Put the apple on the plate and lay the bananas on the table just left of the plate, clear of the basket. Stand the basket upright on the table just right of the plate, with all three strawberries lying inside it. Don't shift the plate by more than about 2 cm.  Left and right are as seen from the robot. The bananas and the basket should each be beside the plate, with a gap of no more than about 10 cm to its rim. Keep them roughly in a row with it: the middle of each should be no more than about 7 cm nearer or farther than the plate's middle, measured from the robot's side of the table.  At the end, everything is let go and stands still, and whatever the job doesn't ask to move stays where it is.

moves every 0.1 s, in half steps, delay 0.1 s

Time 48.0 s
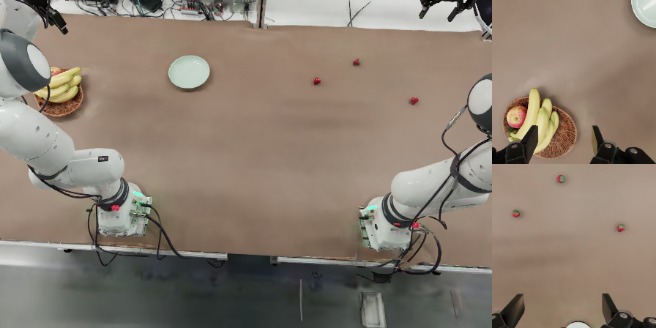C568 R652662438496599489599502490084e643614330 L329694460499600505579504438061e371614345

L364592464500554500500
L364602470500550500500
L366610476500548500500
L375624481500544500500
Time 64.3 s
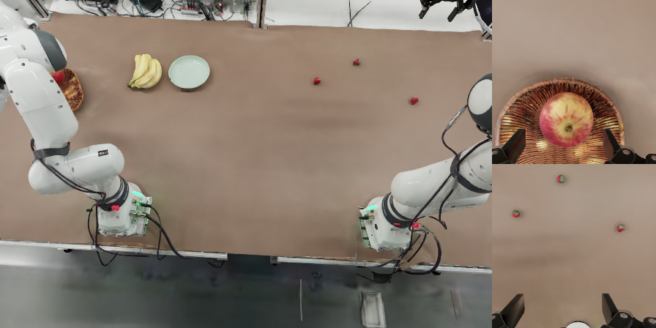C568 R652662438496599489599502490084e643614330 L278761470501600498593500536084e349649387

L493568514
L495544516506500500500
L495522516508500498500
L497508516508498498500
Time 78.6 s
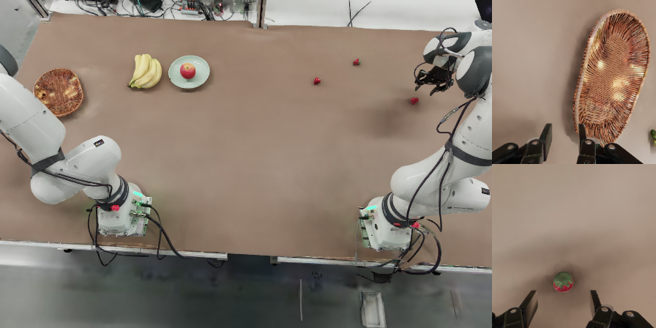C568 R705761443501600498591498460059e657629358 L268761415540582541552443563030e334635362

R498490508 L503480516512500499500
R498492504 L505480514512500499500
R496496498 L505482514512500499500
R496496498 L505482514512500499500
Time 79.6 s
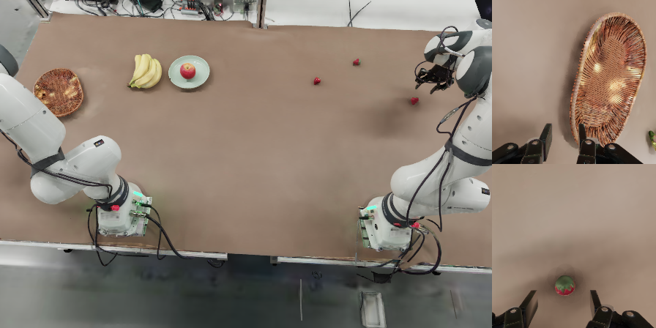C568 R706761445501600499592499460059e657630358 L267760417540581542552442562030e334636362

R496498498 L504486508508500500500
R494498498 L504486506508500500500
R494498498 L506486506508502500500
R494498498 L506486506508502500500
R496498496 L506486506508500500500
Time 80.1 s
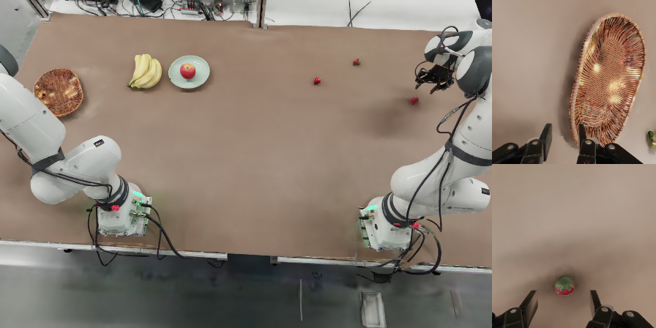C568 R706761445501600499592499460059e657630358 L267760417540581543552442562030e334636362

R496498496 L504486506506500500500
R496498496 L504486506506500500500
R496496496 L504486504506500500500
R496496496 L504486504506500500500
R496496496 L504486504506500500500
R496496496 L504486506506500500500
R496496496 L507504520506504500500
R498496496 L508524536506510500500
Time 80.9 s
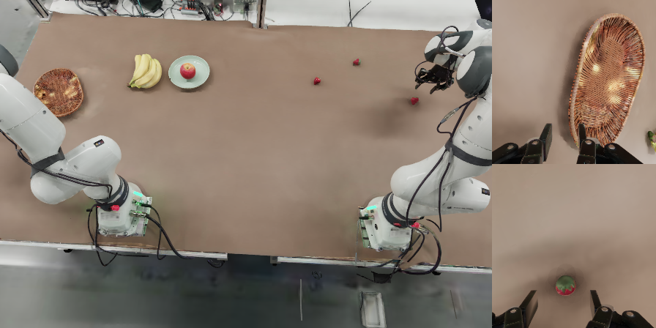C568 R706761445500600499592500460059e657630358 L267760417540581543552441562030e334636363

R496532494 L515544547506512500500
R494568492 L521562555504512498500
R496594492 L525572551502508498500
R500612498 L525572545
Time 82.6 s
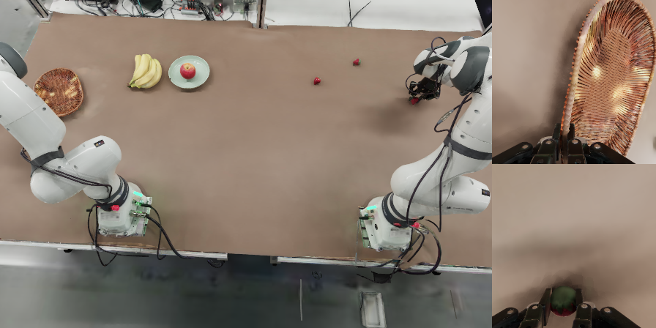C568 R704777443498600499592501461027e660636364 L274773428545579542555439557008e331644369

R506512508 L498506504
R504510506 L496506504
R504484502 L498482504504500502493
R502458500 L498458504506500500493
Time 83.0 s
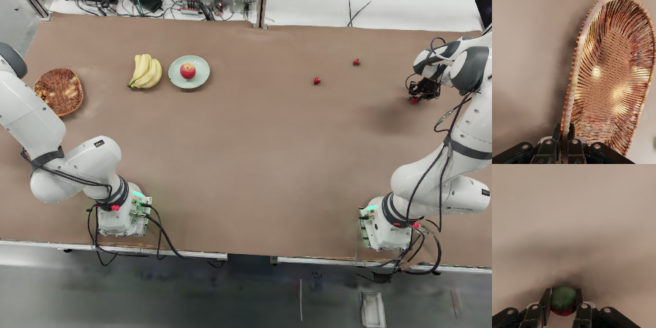C568 R704778444499600500592501460027e660636364 L274773428545579542555439557008e331644369

R500426496 L498424504510498495493
R497396488 L500396502512498493493
R495406480 L500410496510498493494
R494430474 L504434494506498494495
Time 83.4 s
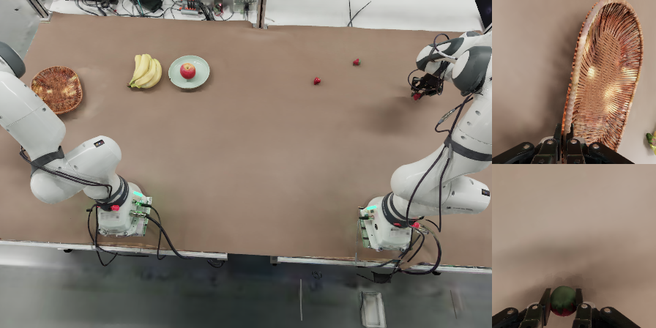C568 R705771446499600502592502461027e659634362 L273766429545577545555436554005e332642368

R496460470494500496490 L510460493502498494495
R496486468492500496490 L514476493
R496496468492500496490 L516482493
R496496470492500496490 L514482495
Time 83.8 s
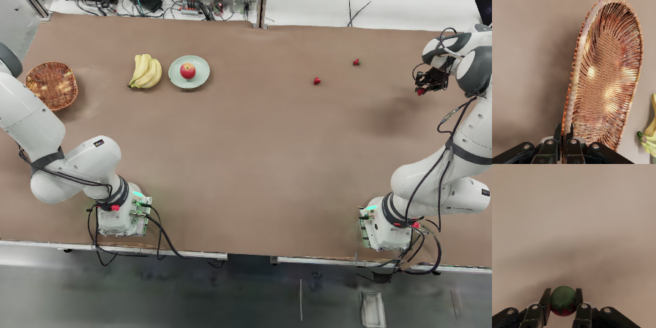C568 R704765446498600503592503460027e659631359 L272762429545576547554435553005e332640366

R498494472494500496490 L514482495
R498492474494498496490 L514482493
R499492476494498496490 L514482493
R499490476494498496490 L514482493
R499490476494498496490 L514482493
R499490476494498496490 L514482493
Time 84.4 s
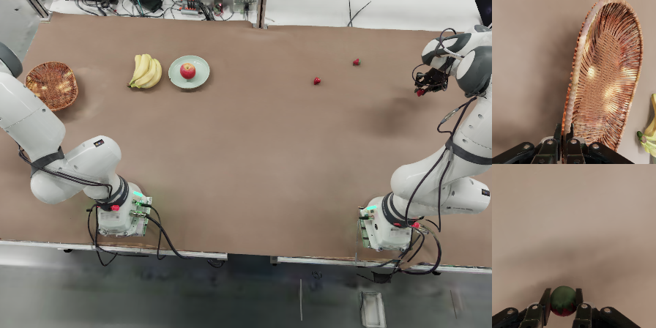C568 R704765446498600502592503460027e659631359 L272762429546576547554435553005e332640366

R499490476494498496490 L512484493
R499490476494498496490 L510484493
R499490478494500496490 L508488492
R497490482 L508492492
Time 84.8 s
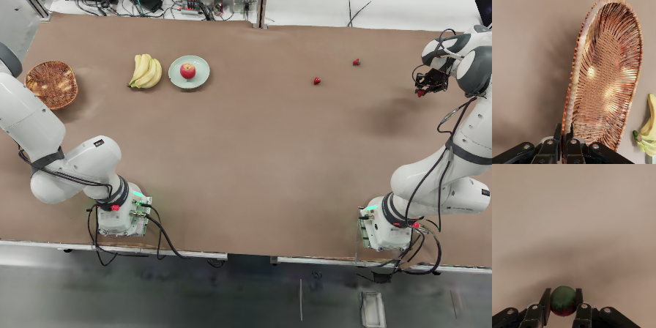C568 R705765445499600501592502461027e658631359 L273761429547575547553434553005e332639366

R495490488 L506496492
R496492492 L506496492
R496494494 L506496492
R496496496 L504496494
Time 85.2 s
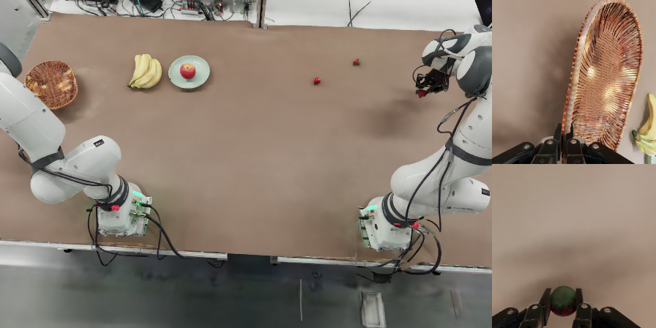C568 R705764443499600500593501462027e658630358 L274760429547575547552434553005e333639365

R498496496 L504496494
R498496496 L504496494
R498496496 L504496494
R498498496 L504496494
R498498496 L504498494
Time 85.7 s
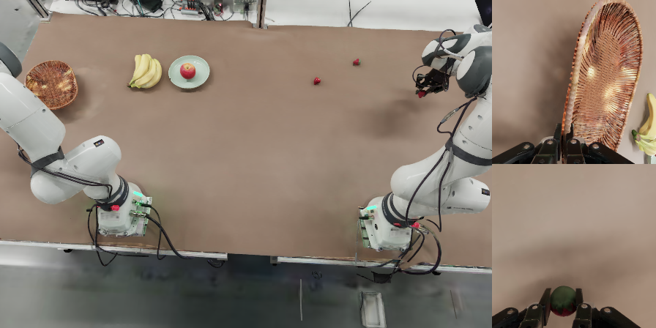C568 R704764443499600500592501462027e658630358 L274760429547575547552434554005e333639365

R498496498 L504498496
R498496498 L502498496
R498496498
R498496498
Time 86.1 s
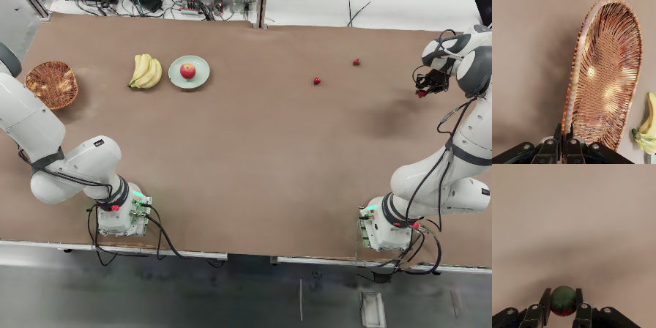C568 R704764443499600500592501462027e658630358 L274760428547575547552434554005e333638365

R498496498
hold
hold
hold
hold
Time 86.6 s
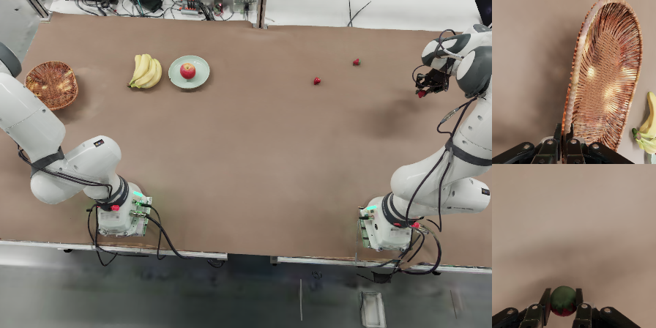C568 R704764443500600500592500461027e657630358 L274760428547575547552434554005e333638365

hold
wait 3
L512464503
L524428505500504500495
L569400512500506500495
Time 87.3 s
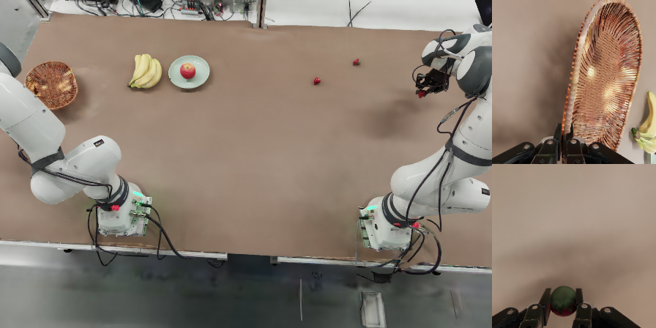C568 R704764443500600499592500461027e657630358 L274758428547575546552434554005e334637364

L609386519502508500495
L652402525502508500495
L678424525502510500495
L688454523500510502495
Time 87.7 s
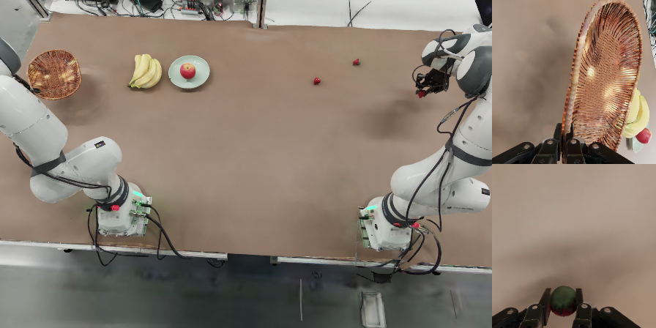C568 R704764443500600499592500461027e657630358 L289743431551574544554433551005e344627358

L688474523500508504495
L686488523500508504495
L684494523500508504495
L680496525500508502495
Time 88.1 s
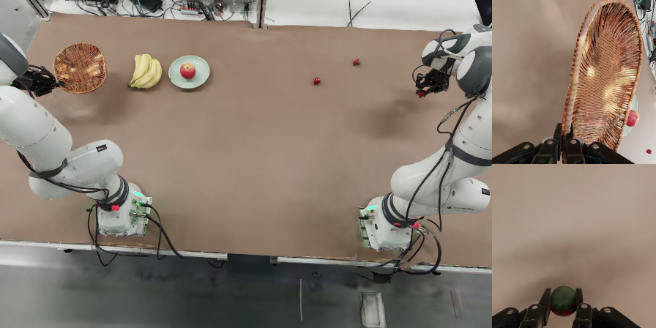C568 R704764443500600499592500461027e657630358 L318738435555573540556432547005e357618349

L676496530502508502495
L672496536504506502495
L673494542506506502495
L673494542506506500495
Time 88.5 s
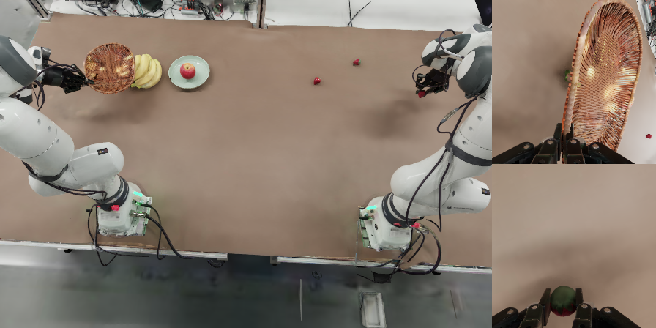C568 R704764443500600499592500461027e657630358 L347738437558574534560433543005e365614343

L673494542506506500495
L671494542506504500495
L671494544506504500495
L673492544504504500495
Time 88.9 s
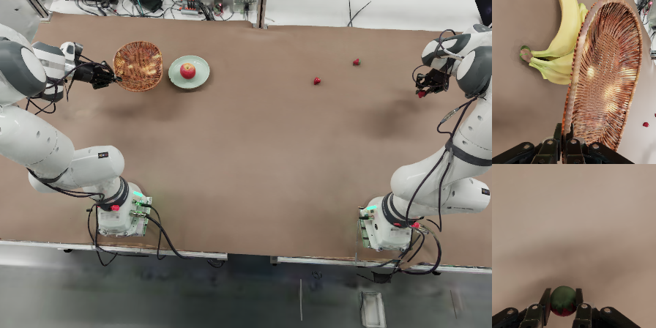C568 R704764443500600499592500461027e657630358 L375739441562573530562432538005e372613340

L673492546504506498495
L673494546504506498495
L673496548504506498495
R460498504502496500490 L675504552504504498495
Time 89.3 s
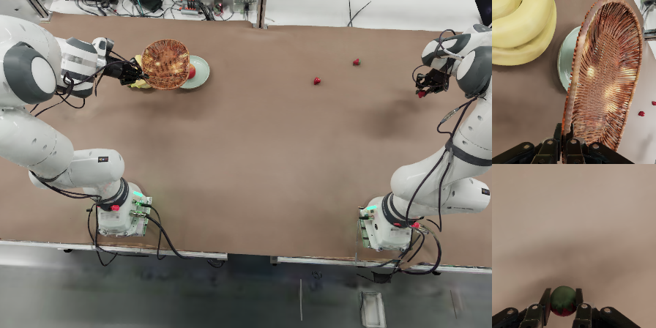C568 R704764443500600499592500461027e657629358 L402738445564573525565431533005e377613341

R422496509502492500490 L678510557504504498495
R371492514506486502490 L680524563504504496495
R335486516508482502490 L680536569502504496495
R319482515510478501490 L681554571500504496495
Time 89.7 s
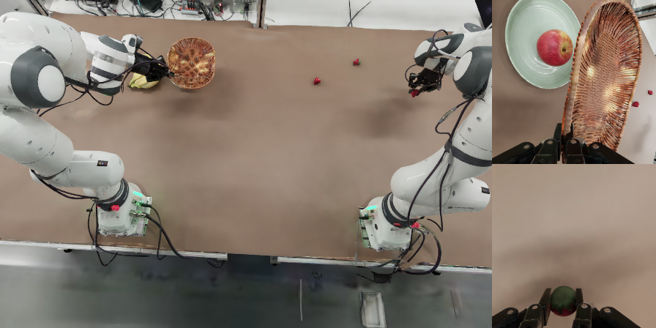C568 R693764445499600499594501465027e654629357 L429737447566572523566431528005e382614344

R316478511512478499490 L681566573500504496495
R322478509514476499490 L677586572500502494495
R326480508514474501490 L672604570500502494495
R328482508514474501490 L644634565
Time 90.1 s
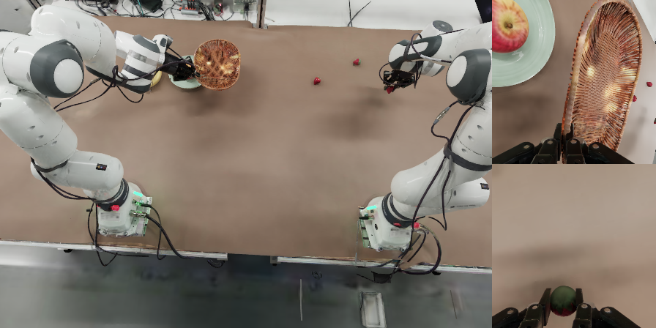C568 R664762448498600503598502478027e646625354 L455744451567572518567430524005e388619357

R332482510514472501490 L620658561
R332482512514472501490 L575656554
R331482514514470501490 L545642545
R331482516514470501490 L522608541
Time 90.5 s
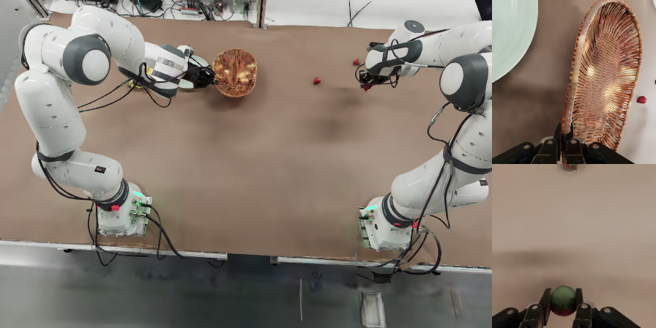C568 R637760450496600508600504494027e639623351 L471762454569571516567430524005e395630373

R331482518514470503490 L514578537504496498495
R331484520514470503490 L512546533504496498495
R329482524514468503490 L508528530504494500495
R328484530514468503490 L506520526504494500518
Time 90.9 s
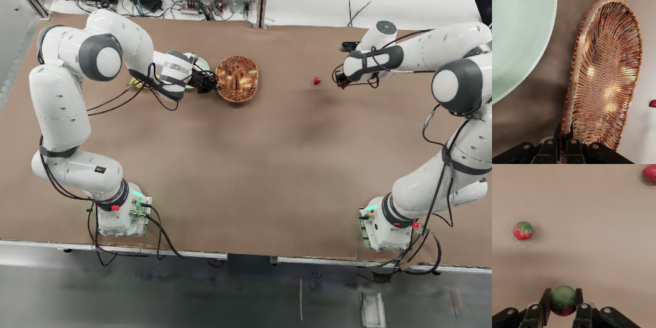C568 R610758451494599513599505512027e633623350 L472772456569571516567430524005e397637381

R326488536514468503490 L505520522504494500518
R324496541514470503490 L505520520504494500518
R320502545514470505490 L505522518504494500509
R318506547512470505490 L479498509
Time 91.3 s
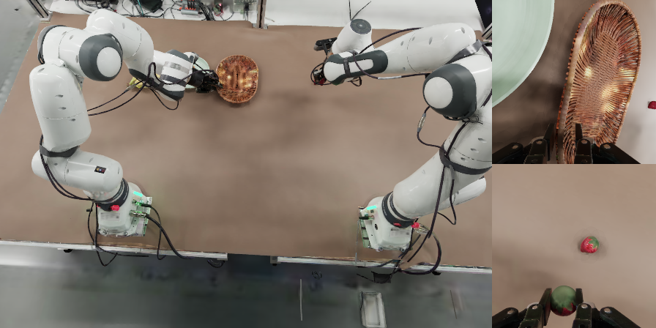C568 R584753452491598517595504530027e627624351 L473772457569570516567429524023e397637381

R314508547512470505490 L454472503
R314508547512472505490 L423438483
R312508547510472505490 L399406460
R312506545510474505490 L392386428
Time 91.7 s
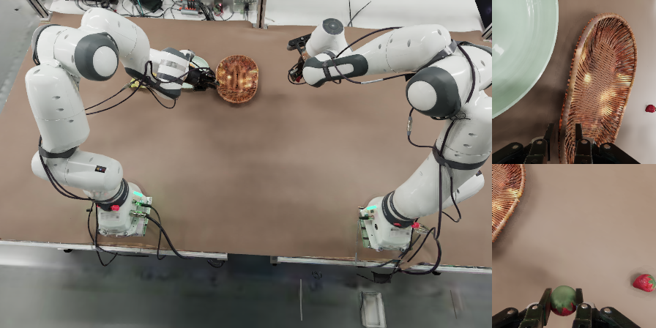C568 R557751455486597521589503546027e619629355 L467767458569570519566429524023e395634378

R312506545508474504490 L390378406
R312506543508476504490 L397378388
R310506543506478504490 L405382379
R310510543506480504490 L410386375
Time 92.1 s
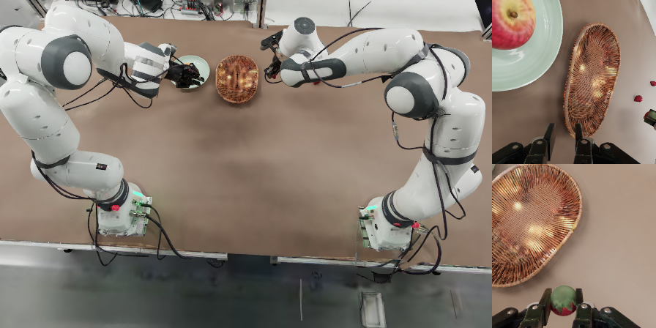C568 R530750458481595524581501559027e610638360 L452750448569570519566429523023e388620359

R312516545504482504490 L414386375
R352540543504488504490 L425398388
R392562539502492504490 L436410404
R440560534 L460440436
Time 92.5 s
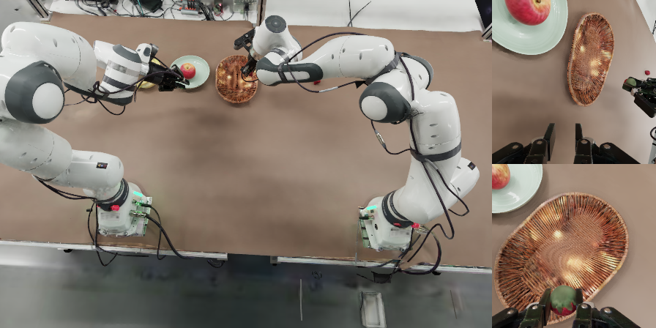C568 R507749460479594525575499566027e600649363 L442736433568571518567429523023e383612336

R472544530 L478466465
R487522525 L491484489
R491506521 L498494502
R493502514 L501496510
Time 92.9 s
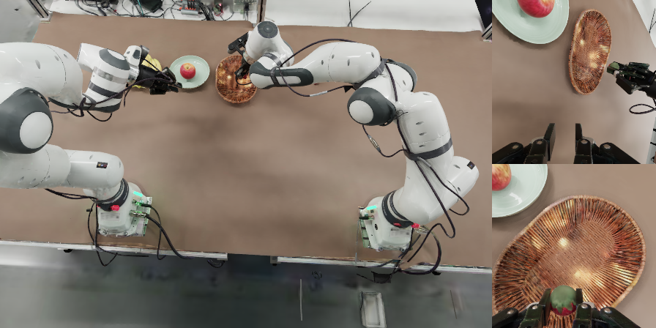C568 R501756463478594525574500568027e595658366 L436729424568571519567429523023e382611319

R495506512 L503496512
R497510510 L503496512
R496510508 L503496512
R496512508 L503496512
R496512508 L503496512
R496512508 L503496512
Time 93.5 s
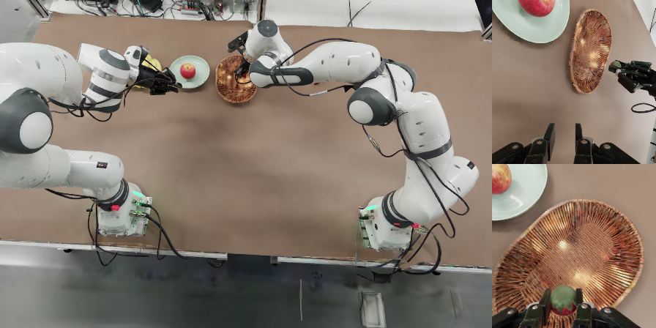C568 R500755463477594525574500567027e595658366 L436729424568571519567429523023e382611319

R496512508 L501496512
R496512508 L501496512
R496510508 L501498510
R496508508 L502502508
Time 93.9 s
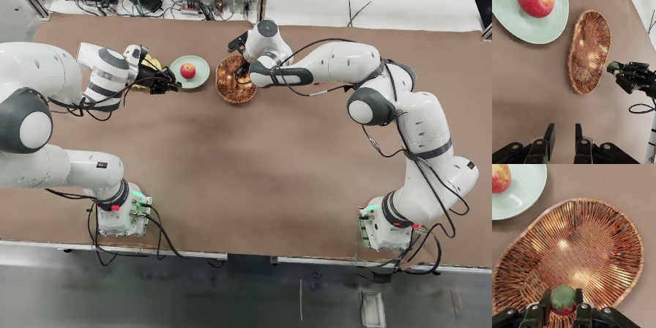C568 R500756463478594525574500567027e595659367 L436728425569570519566429524023e382611319

R496506506 L502502506
R498502504 L502502506
L502502506
L502502506
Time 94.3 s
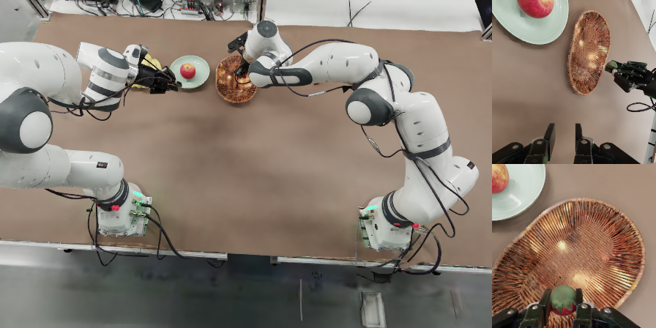C568 R500757464477594525574500567027e595660367 L436728425569570519566429524023e381611319

L502502506
L502504506
L502504504
L500506504
L500504502
L500504502
L500504502
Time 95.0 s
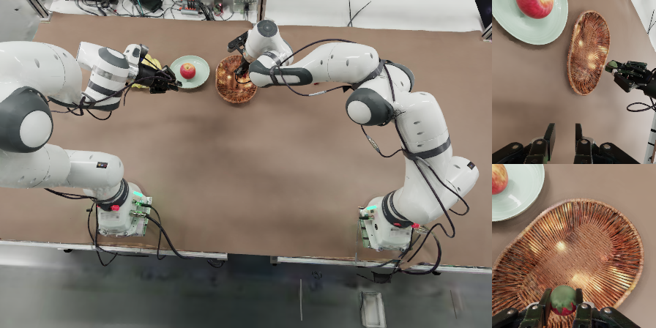C568 R500756464477594525574500567027e595660367 L436728425569570519566429524023e382611319

L500504502
L500504502
L500504502
hold
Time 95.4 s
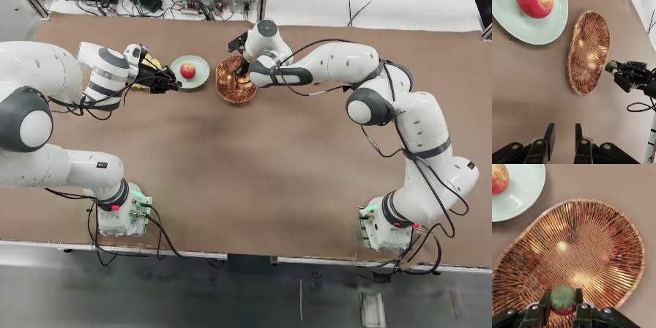C568 R500756464477594525574500567027e595660367 L436728425569570519566429524023e382611320

hold
hold
hold
hold
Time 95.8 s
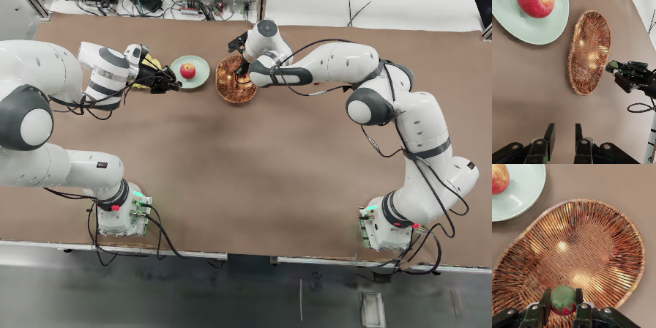C568 R500756464477594525574500567027e595660367 L436729425569570519566429525023e382611320

hold
R492522498
R486544495
R486574497
R484598499502498500490
R484592505
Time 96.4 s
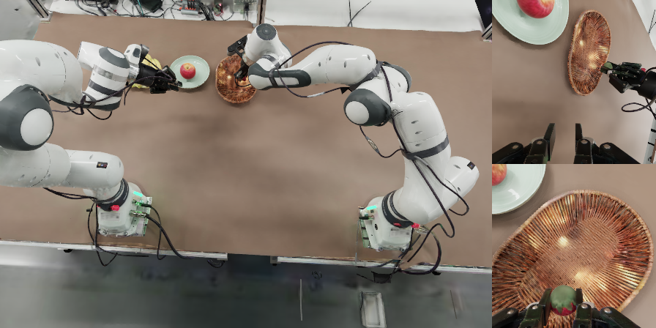C568 R500763463478595523574501568027e594663368 L436729425569570519566429525023e382611320

R482578507
R485554509506500504490
R485532509506500502490
R488514507
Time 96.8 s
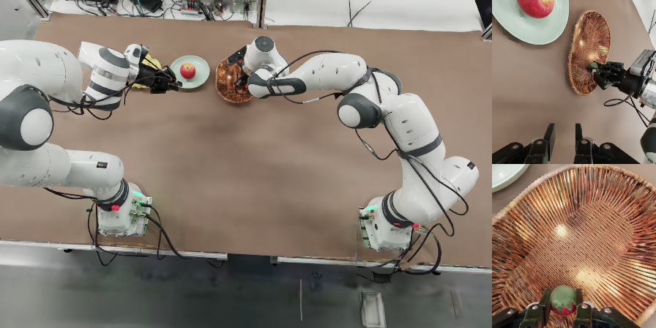C568 R499775463478595522573501568027e593671370 L436729425569570519566429525023e382611320

R490514503
R492514502504500500521
R492514500504500500521
R492514500504500500521
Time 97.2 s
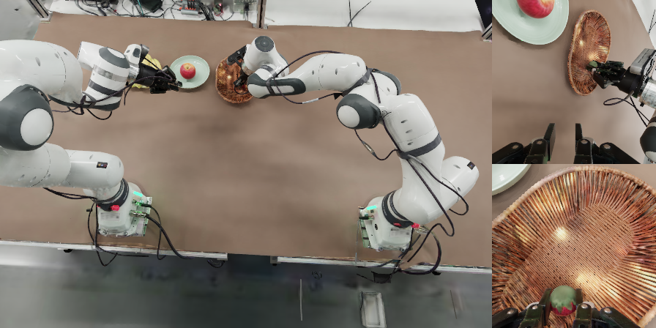C568 R499775463477595523573501568031e593672370 L436729425569570519566429524023e382611320

R492512500504500500512
R492506502
R492502502
R494502502
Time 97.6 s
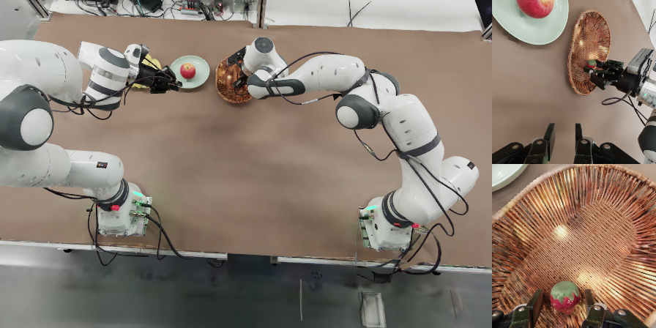C568 R499776463477595523573501568048e592672370 L436729425569570519566429524023e382611320

R494500504
R496500504
R496500504
R496500504
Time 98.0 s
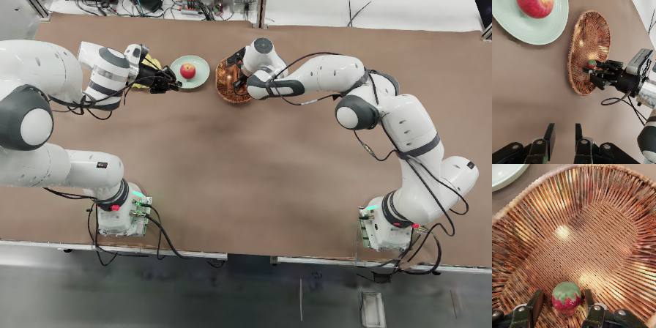C568 R498776463477595523573501568048e592673370 L436729425569570519566429524023e382611320

R508468496502504502500
R517436489502508500500
R557414487496522500500
R599402482492534498500
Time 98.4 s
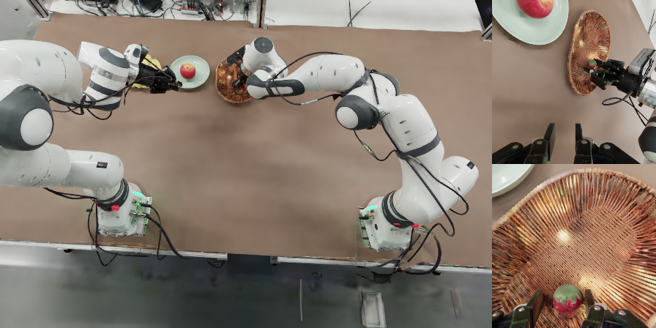C568 R498774464477594524574501568048e593671370 L436729425569570519566429524023e382611320

R649414483484550495512
R685432483478560495512
R707454484474568496511
R711468483472572496500
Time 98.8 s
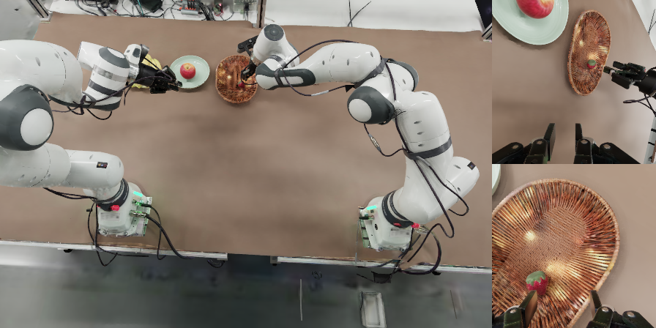C568 R514763467483595525586502551060e598658368 L436729425569570519566429524023e382611320

R707474482470576498500
R699476480470578498500
R691474483472578498500
R687472483472578500500
